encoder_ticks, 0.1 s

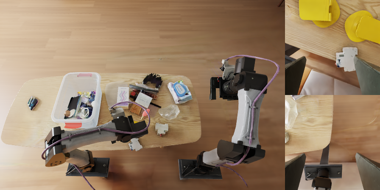R joints -12 86 110 -87 -5 -11, 278 -361 302, 45 -1 -89, -1 -100 0, 87. L joints -69 83 67 -78 -35 -94, 144 122 142, 51 25 -82, 40 -92 -2, 85. Camera -129 11 961, 53 1 -85, 2 -100 0
1909,3030,3296,1060,1988,1927,87,1263,2989,2815,1159,1654,984,85

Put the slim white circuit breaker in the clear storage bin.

1909,3030,3296,1060,1988,1927,87,1212,3053,2809,1175,1624,883,84
